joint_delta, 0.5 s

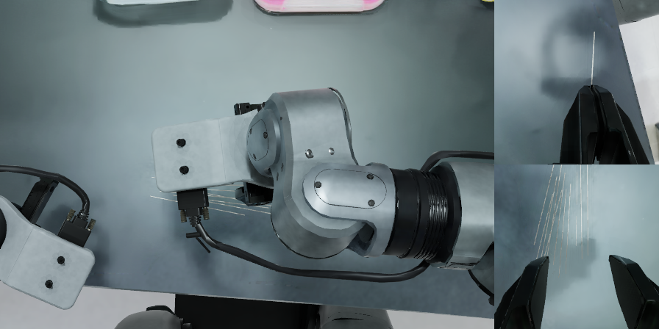R joints -66 -23 64 -18 -15 77 72, 213 1 51, -3 23 -97, 99 13 0, 45. L joints -42 90 -72 -29 0 12 -46, 135 184 12, -11 -22 -97, -91 42 1, 0. Camera 150 6 717, 9 -1 -100, 3 -100 1

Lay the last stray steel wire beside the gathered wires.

R584304427296503534537501 L485531516452476523486500
